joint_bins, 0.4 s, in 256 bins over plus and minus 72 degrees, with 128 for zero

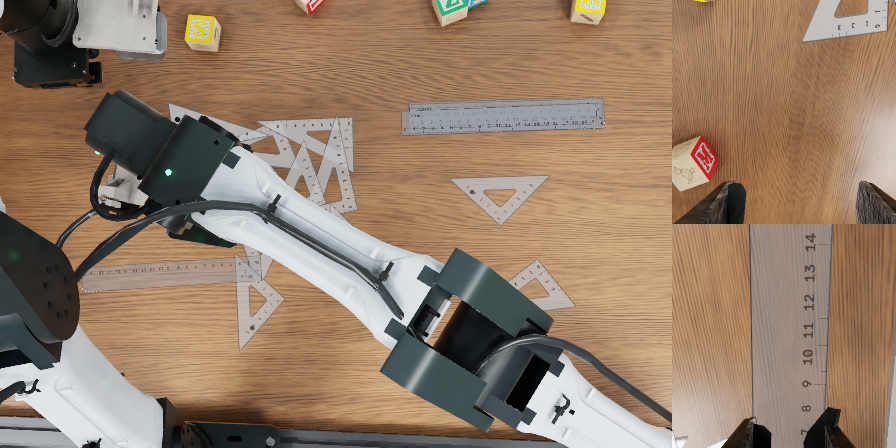R joints 60 148 133 -64 -3 -22, 267 226 42, 5 20 -98, 99 -14 2, 27. L joints 12 118 108 -79 0 97, 390 330 140, 0 0 -100, -100 -8 0, 47. Camera 139 2 851, 13 11 -99, 3 -99 -11

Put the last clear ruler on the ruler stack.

112 98 82 141 123 106 59 128 123 121 131 128 128 116
